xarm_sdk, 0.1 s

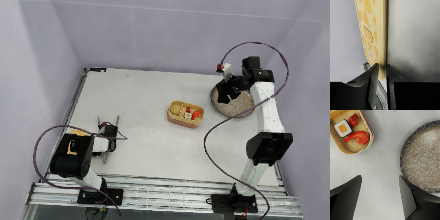R 435 -239 233, 40 46 -80, 75 -66 0, 61. L 206 440 16, 21 84 -49, 0 -50 -86, 13. Camera -123 32 950, 54 0 -84, 5 -100 3
right.set_servo_cartesian([435.3, -239.2, 233.1, -179.8, -37.3, 48.5])
right.set_gripper_position(626)
left.set_servo_cartesian([205.7, 440.1, 16.2, -119.7, -5.9, -10.4])
left.set_gripper_position(138)

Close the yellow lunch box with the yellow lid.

right.set_servo_cartesian([435.2, -239.2, 232.8, -179.7, -37.2, 48.6])
right.set_gripper_position(633)
left.set_servo_cartesian([204.9, 444.1, 12.1, -119.9, -6.0, -10.8])
left.set_gripper_position(0)
